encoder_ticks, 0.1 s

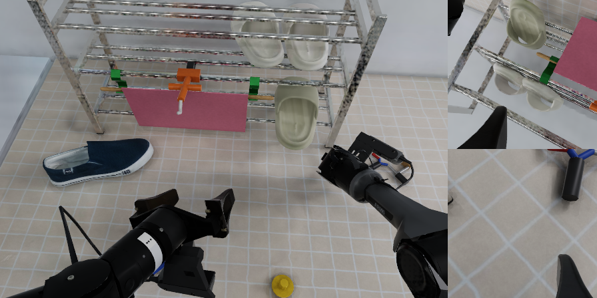R joints 18 119 -79 -49 50 89, 460 -273 57, 41 -46 -79, -65 -76 11, 36. L joints -65 62 -52 58 41 82, 252 70 284, 81 -38 -45, 17 88 -45, 99. Camera 10 11 764, 58 5 -81, 8 -100 0
2255,3397,1145,1486,2619,3059,36,1309,2759,1461,2703,2518,2976,99

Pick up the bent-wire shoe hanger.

2251,3470,1060,1406,2676,3238,36,1316,2759,1463,2709,2505,3005,100
